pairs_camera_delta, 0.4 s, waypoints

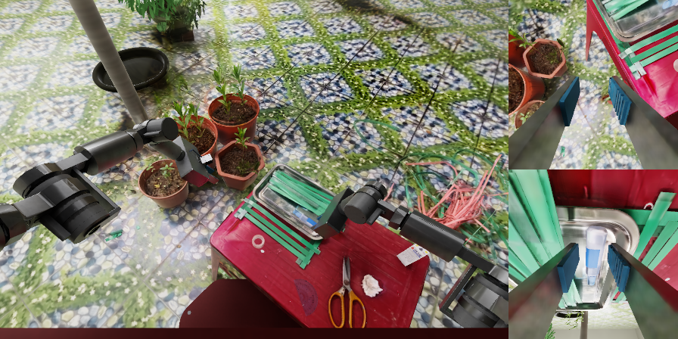R 218 185 827, -21 45 87, -60 65 -48, 34. L -147 21 846, 42 37 83, 41 73 -54, 35. Base. Camera 815, 0 -59 -81

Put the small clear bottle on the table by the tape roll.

R: position x=+2 y=-1 z=+3 grip=+1 | L: position x=+0 y=+0 z=+0 grip=+1 | base forward=+0 left=+0 turn_left=+0.0
